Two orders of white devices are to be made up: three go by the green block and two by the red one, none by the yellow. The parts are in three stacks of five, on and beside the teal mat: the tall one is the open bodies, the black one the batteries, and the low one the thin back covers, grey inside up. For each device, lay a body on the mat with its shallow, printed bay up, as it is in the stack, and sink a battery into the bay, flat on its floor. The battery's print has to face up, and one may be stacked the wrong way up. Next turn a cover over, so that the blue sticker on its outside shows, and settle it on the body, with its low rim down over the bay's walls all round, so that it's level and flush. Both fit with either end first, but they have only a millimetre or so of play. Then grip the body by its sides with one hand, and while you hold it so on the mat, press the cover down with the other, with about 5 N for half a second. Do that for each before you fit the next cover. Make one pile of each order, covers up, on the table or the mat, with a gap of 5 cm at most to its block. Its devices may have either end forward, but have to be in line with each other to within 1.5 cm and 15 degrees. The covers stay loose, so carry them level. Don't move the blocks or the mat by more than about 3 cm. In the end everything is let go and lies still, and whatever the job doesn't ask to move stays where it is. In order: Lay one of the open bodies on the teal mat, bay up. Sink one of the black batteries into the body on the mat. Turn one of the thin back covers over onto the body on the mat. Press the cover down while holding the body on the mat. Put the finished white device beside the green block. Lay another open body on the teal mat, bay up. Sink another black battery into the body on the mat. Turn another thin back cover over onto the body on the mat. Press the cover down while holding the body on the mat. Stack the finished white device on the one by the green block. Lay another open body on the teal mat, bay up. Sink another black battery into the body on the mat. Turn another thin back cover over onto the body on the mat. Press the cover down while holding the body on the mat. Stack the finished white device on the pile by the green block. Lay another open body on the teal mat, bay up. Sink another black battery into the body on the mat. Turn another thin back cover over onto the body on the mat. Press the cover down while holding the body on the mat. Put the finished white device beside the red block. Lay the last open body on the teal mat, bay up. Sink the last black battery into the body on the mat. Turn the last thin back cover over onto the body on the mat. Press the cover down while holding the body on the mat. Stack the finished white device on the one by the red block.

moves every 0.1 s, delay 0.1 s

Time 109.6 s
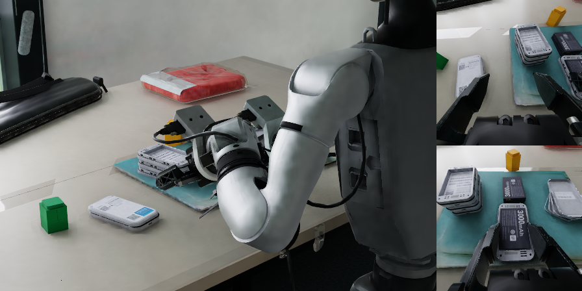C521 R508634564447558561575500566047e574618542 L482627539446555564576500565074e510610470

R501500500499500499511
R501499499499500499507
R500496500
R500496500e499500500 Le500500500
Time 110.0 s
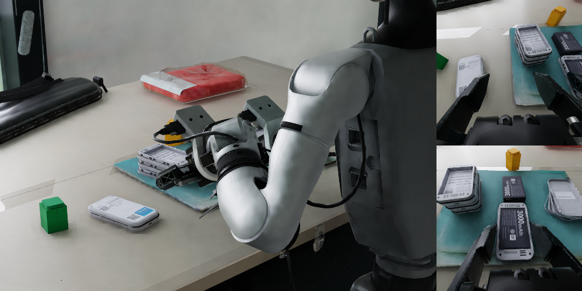C521 R509634564447559561575499566057e574618542 L482627539446555564576500565074e510610470

R499492500
R499492500e497499502 Le500500500
R498489500
R501486508
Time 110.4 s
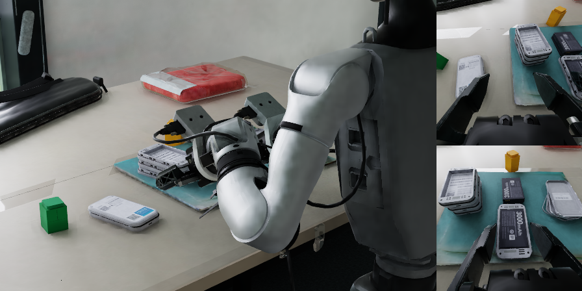C521 R509632564448559561576499565057e573618542 L482627539446555564576500565074e510610470

R503483515
R507486527500500501515
R510492535500500500515e505498511
R509495533500500501508e506498510
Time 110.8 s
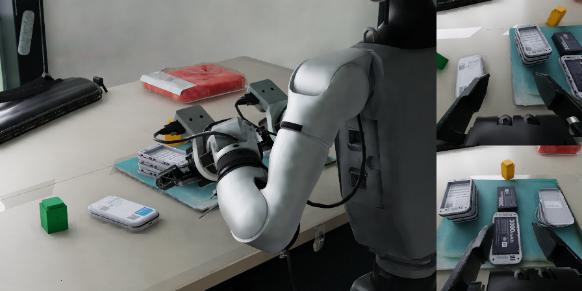C521 R511628570448559561576500565067e573617545 L482627539446555564576500565074e510610470

R510496535
R512497538
R510496538500501500500
R506497524
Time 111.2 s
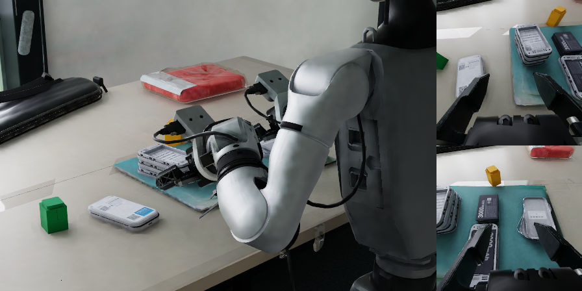C521 R514627581447559561576500565072e576616550 L482627539446555564576500565074e510610470

R505498520
R505498520
R505497522
R503497518
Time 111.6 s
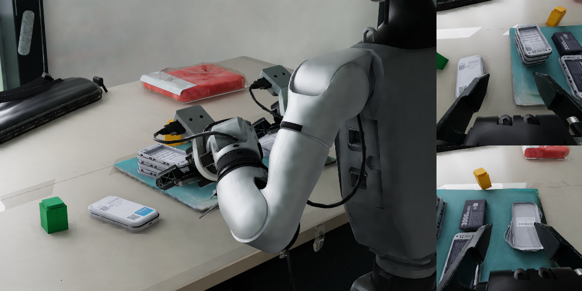C521 R517628590448560561576500565072e578614555 L482627539446555564576500565074e510610470

R503497516
R503496513
R502497511
R501498510
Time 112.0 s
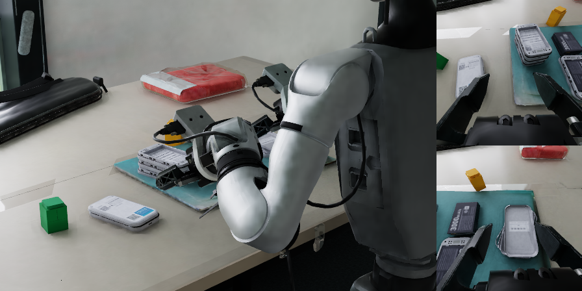C521 R518628594448560561576499565072e580613557 L482627539446555564576500565074e510610470

R502499511
R502499512
R502499511501502502500
R502498509
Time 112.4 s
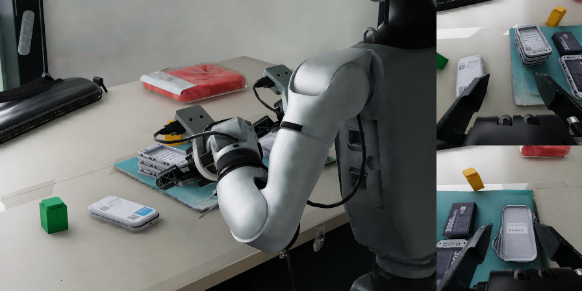C521 R518630596447561559575501566072e581613558 L482627539446555564576500565074e510610470

R501496506
R501497505
R501497505
R501497505
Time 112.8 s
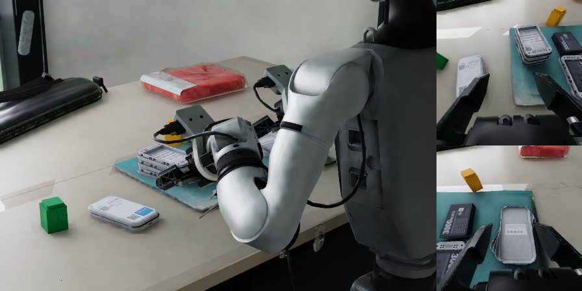C521 R518630596447560560575501566072e581613558 L482627539446555564576500565074e510610470

R501496504
R501497503
R500497502
R499498501
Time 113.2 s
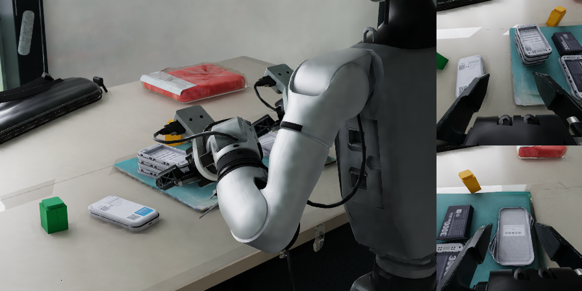C521 R519629597448560561576501565072e581612558 L482627539446555564576500565074e510610470

hold
hold
hold
R500504500
R501506501500501499500
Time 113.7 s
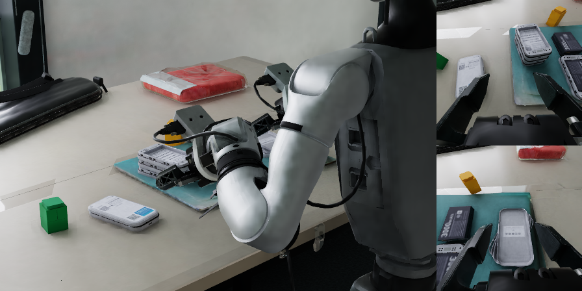C521 R518629598447559561576501565072e581612558 L482627539446555564576500565074e510610470

R501508501
R501511499
R501512499
R501510498
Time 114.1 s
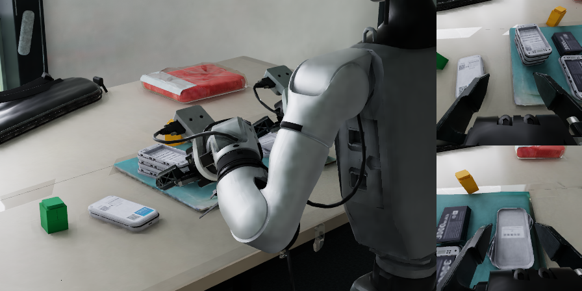C521 R519631598448559562577501564072e581612558 L482627539446555564576500565074e510610470

R500507499
R500506498
R500505498
R500503498
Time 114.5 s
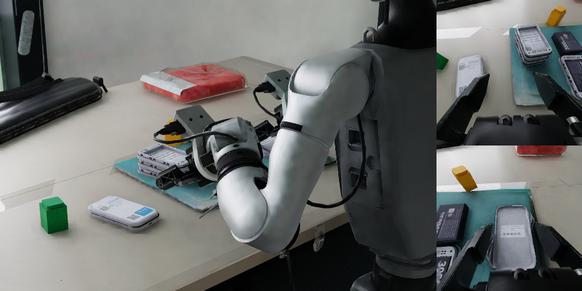C521 R519632598448559562577501564072e582613558 L482627539446555564576500565074e510610470

R501503498
R501503498
R500503498
R500502498
R500502499
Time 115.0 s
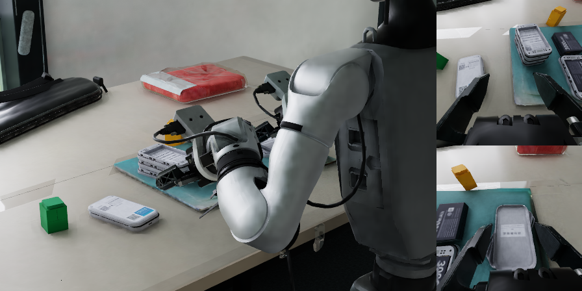C521 R519633598448559562577501564072e582613558 L482627539446555564576500565074e510610470

hold
hold
hold
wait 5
R500500500500500500479
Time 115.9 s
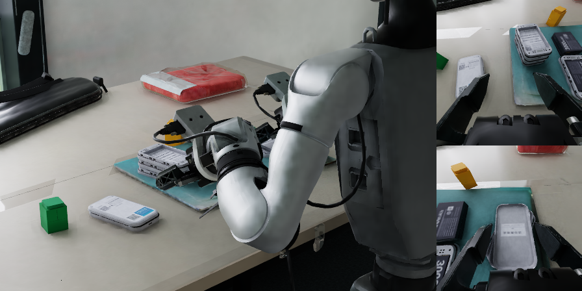C521 R519633598449560561577500564072e582613558 L482627539446555564576500565074e510610470

R500500500500500500479
R500500500500500500488
R500500500500500500492
R500500500500500500492
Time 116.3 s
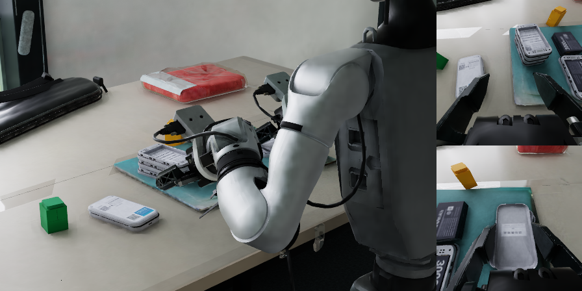C521 R519633598449560561577500564059e582613558 L482627539446555564576500565074e510610470

R500500500500500500492
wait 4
R500500500500500500514
R500500500500500500510
R500500500500500500505
hold
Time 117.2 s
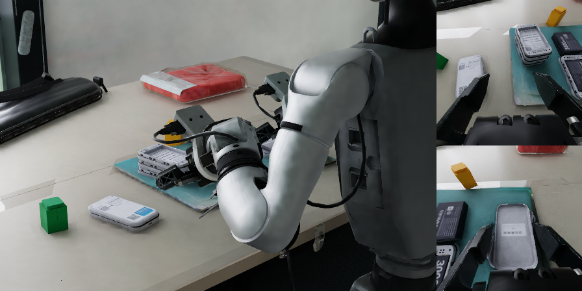C521 R519633598449560561577500564069e582613558 L482627539446555564576500565074e510610470

hold
hold
R500501500
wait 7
R500501500500500500482
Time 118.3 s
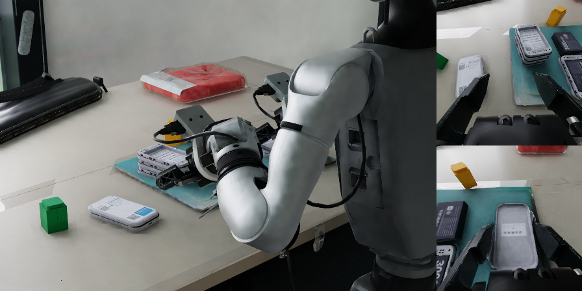C521 R519634598448560561577500564069e582613557 L482627539446555564576500565074e510610470

R500501500500500500482
R500500500500500500490
R501500500500500500492
R501500500500500500492
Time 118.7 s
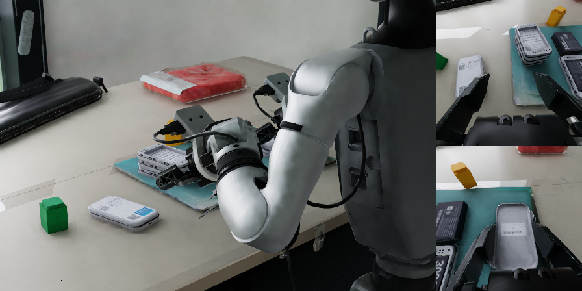C521 R519634598448560561577501564059e582613557 L482627539446555564576500565074e510610470

R500500500500500500492
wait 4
R500497500 L502496502502500498500
R500493500 L503492504504501497500
R499487498498500503490 L507489509508502493500
R497481497497499507490 L510488512512503490500
R495480495493498512490 L513488515515503486500
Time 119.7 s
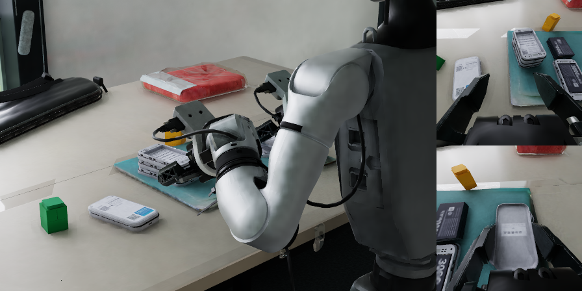C521 R519632598448560561577502564059e582613557 L483625541449554567576493564074e510611470

R494481493491497515490 L513487516517503485500
R494484492489497518490 L514488516517503484500
R494484491488496519490 L513489516517503484500
R493483491488497520490 L514489516516503484500
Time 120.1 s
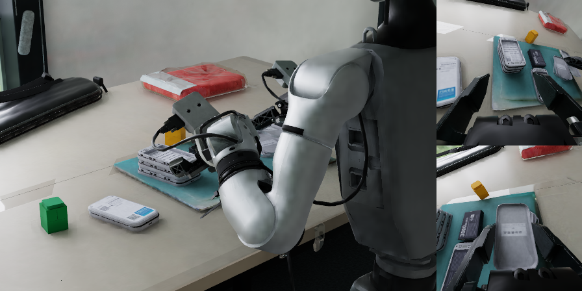C521 R518627596439557555574518564059e583613557 L487621546459548577576471558074e512612471

R492482491488497520490 L514489516516503484500
R493483491488497520490 L514489517517503484500
R493483491488497521490 L514488517517504484500
R493483491488497521490 L514489516517504484500
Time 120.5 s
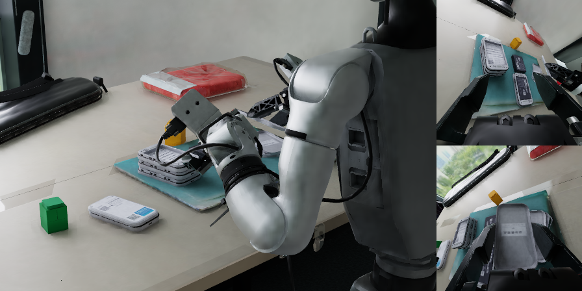C521 R515622592423548543564547561059e585615554 L493616553471537588569444546074e516615474

R493483491488497520490 L515489516517504484500
R494483491488497520490 L515488516517503484500
R494483491488497520490 L516488517517504484500
R494484491488497520490 L517488517517505484500
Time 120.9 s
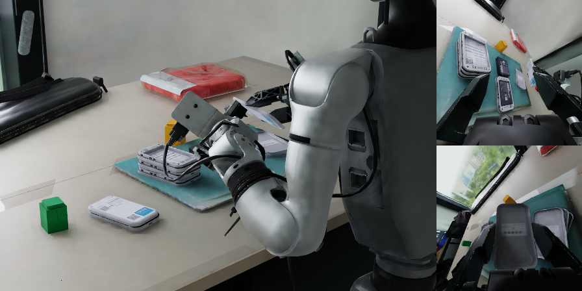C521 R513617589413534535549568554059e586616551 L497612558479522595558424531074e520617477

R494484491488497520490 L517489517517505484500
R495485491488497520490 L517488517517505484500
R495484491488496520490 L517487517517505484500
R495484491488496520490 L518487517517505485500
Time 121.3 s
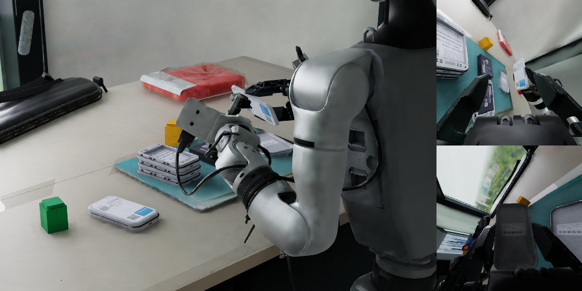C521 R510611586406518528529585545059e585618547 L501608563485506599543411512074e525618481

R495485491488496519490 L518487517517505485500
R497490493492498513490 L514491512512504490500
R497490494492498512490 L512492510510503491500
R496490493492497512490 L512491510510504492500
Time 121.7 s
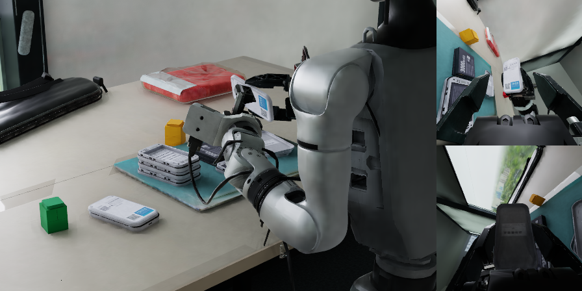C521 R509607583403502525511593535059e584619544 L504604567488492599529404496074e528619485

R496490493492497513490 L512491510510504492500
R498494495495498508490 L510494507506503495500
R499496497497499504490e499501497 L508496504504502497500e498500500
R499495496497499506490 L508495504504502497500
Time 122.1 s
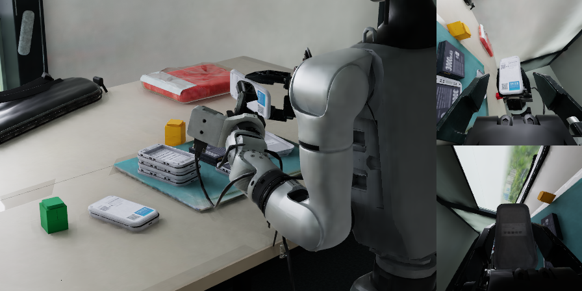C521 R508605582403494523500596528059e583619542 L505603569488485598523403488074e530619487

R498493494495498509490 L510494506505503495500
R498494495495498507490e497501495 L509494505505503496500e500500502
R497493494495498508490 L509493505505503496500
R498494495496498506490 L509494504504503497500
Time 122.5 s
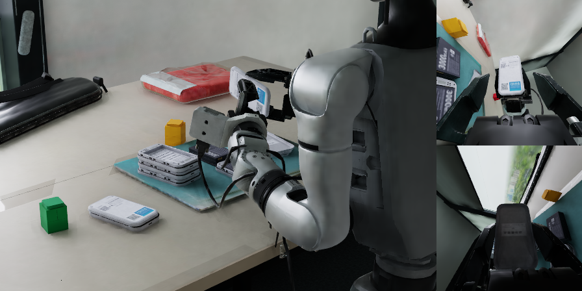C521 R508603581403488523494597524059e582619541 L506602570488482598520403485074e529619487

R498494494496497507490 L507495503503502497500
R497494494495497508490 L507495503503503498500
R498495494496498506490 L506495502502502499500
R498496495498498504490 L506496502502502499500
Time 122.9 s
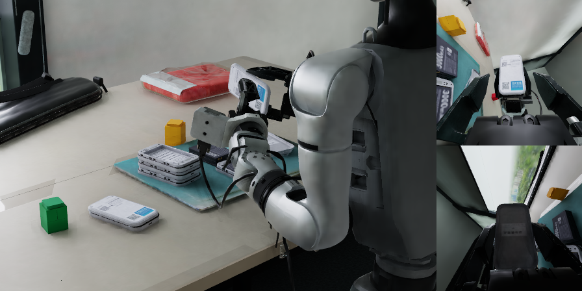C521 R507602581404483523487597520059e582620540 L506602571488481597518403483074e529619487

R499497496 L506495502
R499497496 L505496501
R498497497 L503497501
R498498497 L502498500
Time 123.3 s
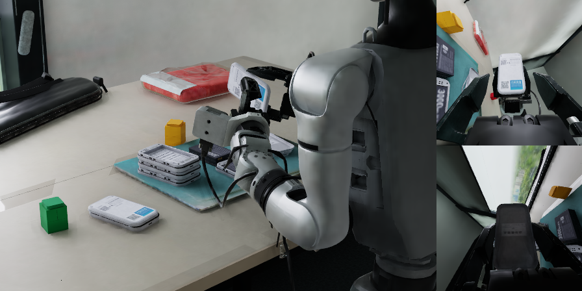C521 R507602580404481523485597519059e581620540 L507601571489480597517403482074e529619487

R499498497
R499498497
R499498498
hold
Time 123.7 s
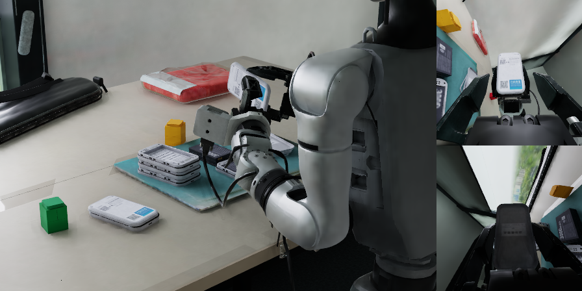C521 R507601580405480522484597518059e581620540 L508601571490479597517403481074e529619487

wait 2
Re500500500 Le497500498
L506500506499501500500
Re499500499 L506500506e496500502
L508501510499502500500
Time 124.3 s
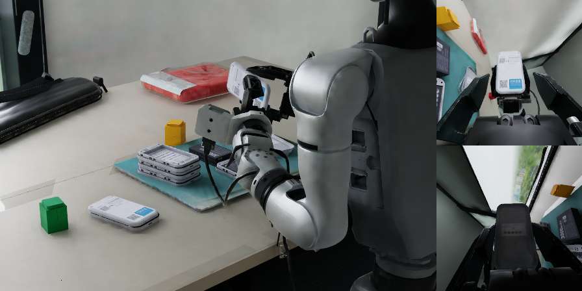C521 R507601580404480522484597518059e581620540 L509600572490479597517403481074e529619487

Re499500499 L506503507e496500503
L507504509
Re499500499 L506503506e497500502
Re499500499 L503503504e494500500
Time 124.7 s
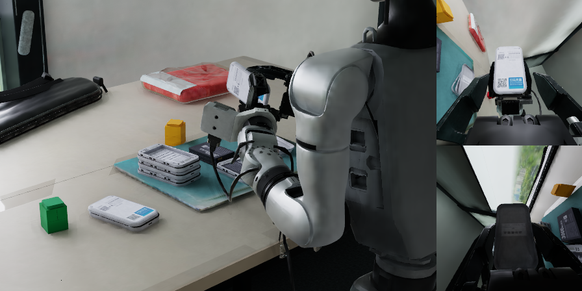C521 R507601580404480521484597518059e581620540 L511600574492479597515403480074e528619488

L506503506
L505502506
L504502506
L501503503
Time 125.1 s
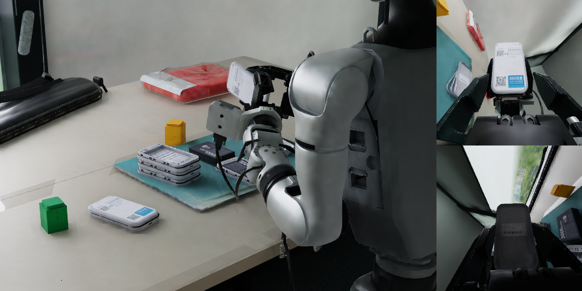C521 R507601580404480522484597518059e581620540 L513600576492479597515403480074e528619489

L500503502
L499502501499500501476
L499502501499500501476
L500502501499500501486
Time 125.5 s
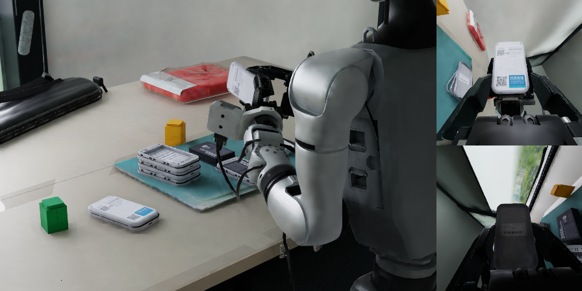C521 R507601580404480522484597519059e581620540 L513601576492479597515403481062e528619489

L500501501499500501491
L500501501499500501491
L500501500499500501491
R500501500500500499514
R500501500500500499514
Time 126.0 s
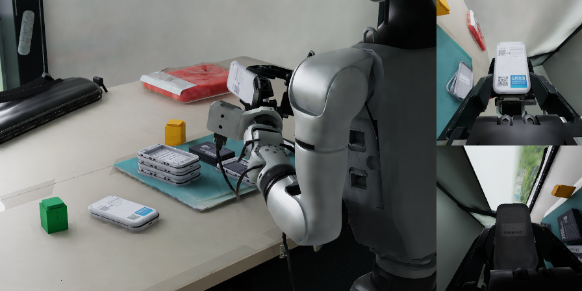C521 R507601580404480522484597519061e581620540 L514601576492480598516403481059e528619489

R500500499500500500510
hold
hold
hold
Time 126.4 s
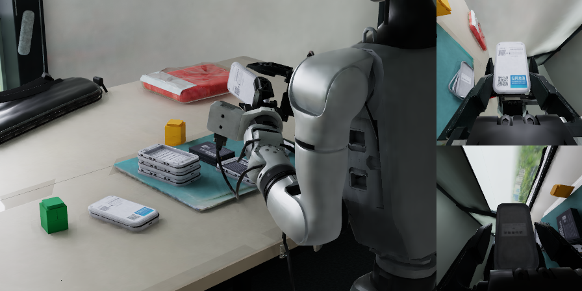C521 R507601580404481522484597519072e581620540 L514601576492481598516403482059e528619489

hold
R504500503
R507500506
R516500513 L499502499498500502490
R523501519501499499500 L499504499495499504490
R520504516506495496460 L499507497491499508490
R514506510511491493460e509493523 L499509496489498511490
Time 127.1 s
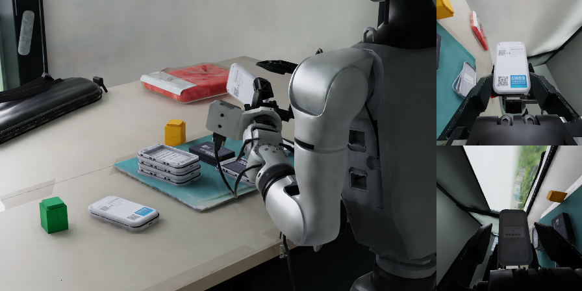C521 R512601584404481520486597520065e584619543 L513602576492484598519403486059e527619489

R508508505514489491460e505491524 L500511495486498513490
R505510503515489489462 L500512495485497514490
R504512503516489488474 L500512495484497515490
R502511501516488489493 L499512494484497515490
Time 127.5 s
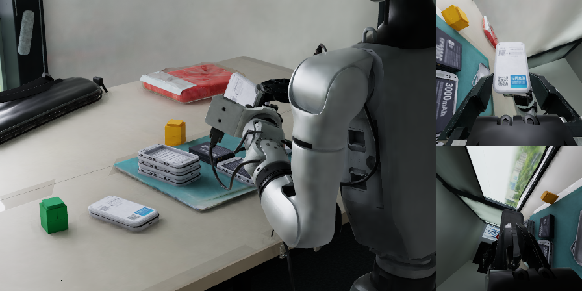C521 R515604585401490504492593536004e587616552 L513606575491500600534406503059e525619487

R501512499516488489500 L498513494484497515490
R501511500516488489500 L498512495484497516490
R501511500516489489500 L498512495484497516490
R501511501516489489500 L498512494484497516490
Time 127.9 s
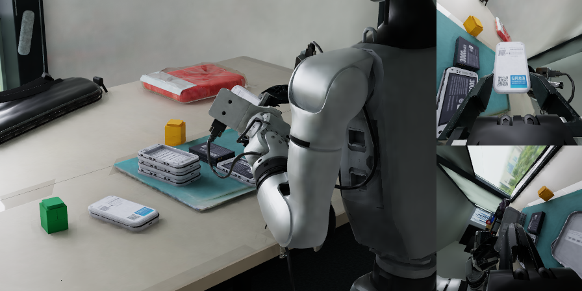C521 R516608584401504487496584553000e590610560 L513611573486517597550416522059e523619486

R500511501516489489500 L498513494484497515490
R500510502517489489500 L497513494484497515490
R500510502517490489500 L497513494483497515490
R501509503517490489500 L497513493483497516490
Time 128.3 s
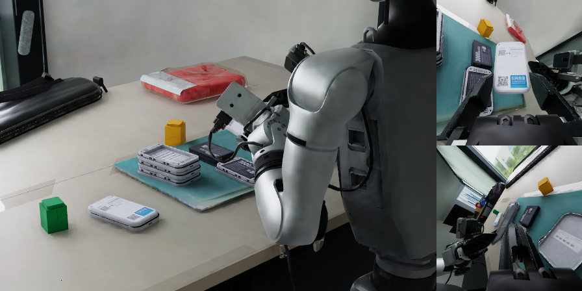C521 R516612583405519475497574567000e590605566 L513615572480531593562430537059e521618487

R501507504518490490500 L497514493483497516490
R501507505518490490500 L496514493484497516490
R500507505518490490500 L496514493484496516490
R500507505518490490500 L496514493483496516490
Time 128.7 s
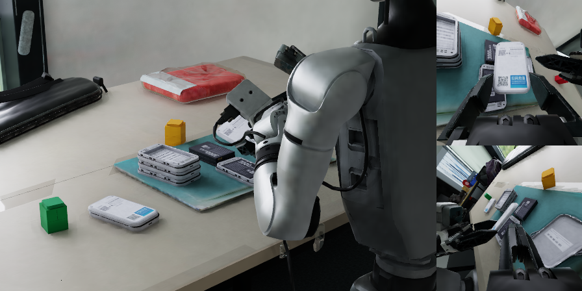C521 R516616582415539466494557582000e589599572 L512620569469545583573455552059e519617491

R500508506518490490500 L496514493483496515490
R501507506518491491500 L496514493483497515490
R501503508512495494500 L496511495488498510490
R500501507511496496500 L497510496490498508490
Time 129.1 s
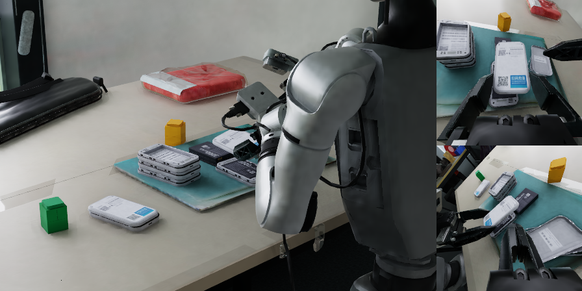C521 R517621581426557463487542590000e586594575 L511625567457553573577479560059e518617494

R499499508511495496500 L497509496491497508490
R499499509512496496500 L497508497491497508490
R499497509510497497500 L497509497493498507490
R499497508508498498500 L497509498494499505490
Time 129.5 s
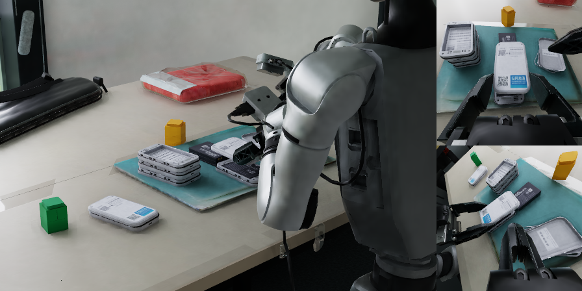C521 R517623581433565464482534593000e584592576 L511628566451556567577492563059e519617496

R499495508507498499500 L497509498496499504490e509502500
R499494509505500501500 L497507499497499503490e509502500
R498493509504501502500 L497503499
R497491509503502503500 L496501500
